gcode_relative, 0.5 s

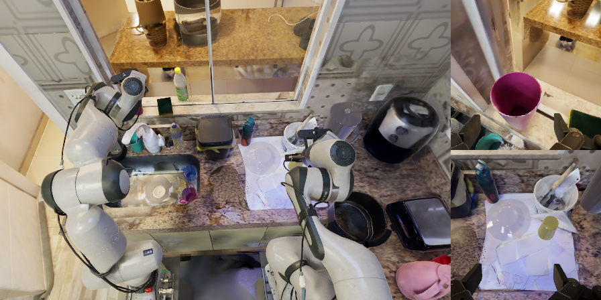R 351 -361 589, 49 0 -87, -1 -100 0, 89. L 766 378 562, 60 32 -73, 47 -88 1, 89. Camera -153 -37 1456, 54 -2 -84, -6 -100 -1

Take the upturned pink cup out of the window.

T2 G91 G1 X-0.1 Y0.4 Z0.5 A0.3 B0.0 C0.1 S89.2
